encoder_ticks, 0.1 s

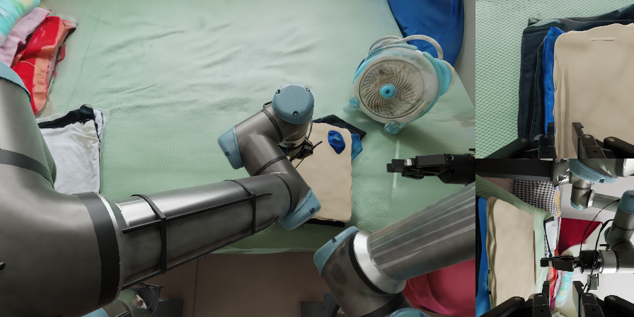R joints 28 -63 108 -54 -56 -92, 375 -388 192, 10 99 -12, -11 14 98, 29. L joints 31 -71 112 -140 -87 127, 427 -123 122, 12 -11 -99, -9 -99 10, 24. Camera 79 0 814, 45 2 -89, 2 -100 -1
2369,1334,3279,1432,1411,1000,29,2405,1242,3321,457,1056,3492,24

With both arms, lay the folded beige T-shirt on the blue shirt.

2367,1327,3275,1441,1409,1000,30,2417,1171,3304,545,1054,3504,27
